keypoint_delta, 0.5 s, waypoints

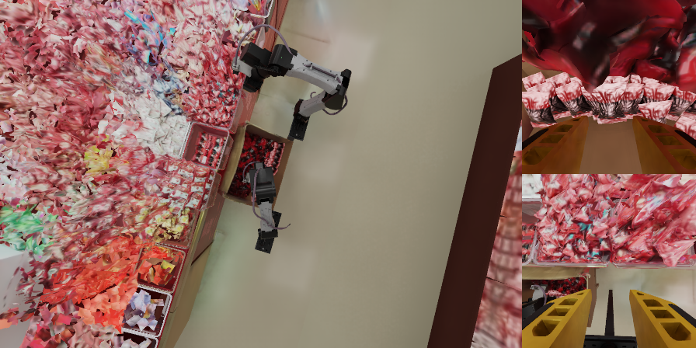R -54 921 451, -47 87 13, 26 0 96, 40. L 5 1369 44, 1 100 -1, 28 1 96, 46. Camera 1182, 0 100 7, 100 0 0

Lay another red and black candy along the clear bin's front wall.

R500500500501500504498500496 L499516502499500503496499494
